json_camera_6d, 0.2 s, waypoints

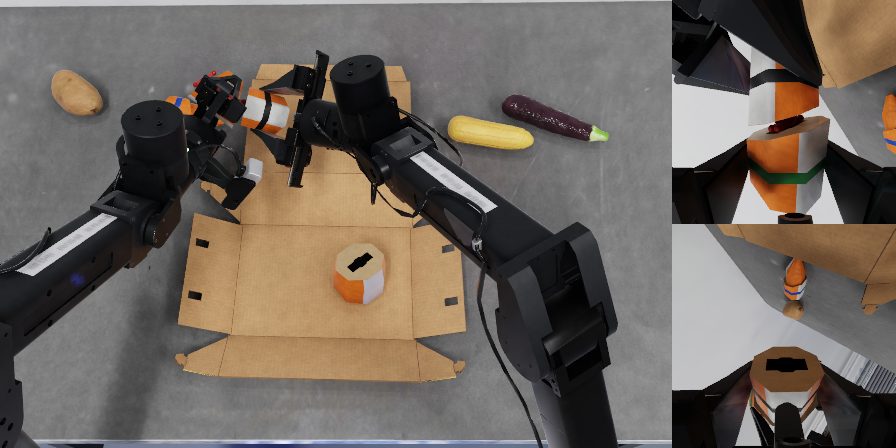R -98 -150 846, -80 -24 54, -23 97 9, 50. L -144 -166 823, 30 -68 67, -53 47 71, 57. Camera 848, -1 -46 -89
{"right": {"position": [-0.098, -0.150, 0.846], "rotation": [0.548, 0.052, 0.835, -0.230, 0.969, 0.090], "gripper": 0.050}, "left": {"position": [-0.144, -0.166, 0.823], "rotation": [0.795, 0.566, 0.218, -0.528, 0.470, 0.708], "gripper": 0.057}}

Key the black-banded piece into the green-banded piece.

{"right": {"position": [-0.094, -0.149, 0.847], "rotation": [0.541, 0.048, 0.840, -0.226, 0.970, 0.090], "gripper": 0.008}, "left": {"position": [-0.143, -0.166, 0.824], "rotation": [0.794, 0.570, 0.210, -0.524, 0.469, 0.710], "gripper": 0.016}}
